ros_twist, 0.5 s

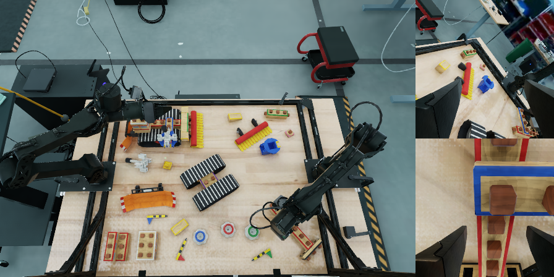R -195 -303 44, -20 -16 -97, 62 -78 0, 52. L 161 154 297, 30 -91 -28, -60 -41 69, 57. Camera -304 19 1016, 43 -1 -90, -1 -100 0

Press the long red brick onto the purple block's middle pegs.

right_twist: {linear: {x: -0.003, y: -0.003, z: -0.014}, angular: {x: 0.00, y: 0.00, z: 0.00}}
right_gripper: {position: 0.012}
left_twist: {linear: {x: 0.000, y: 0.000, z: -0.001}, angular: {x: 0.00, y: 0.00, z: 0.00}}
left_gripper: {position: 0.056}
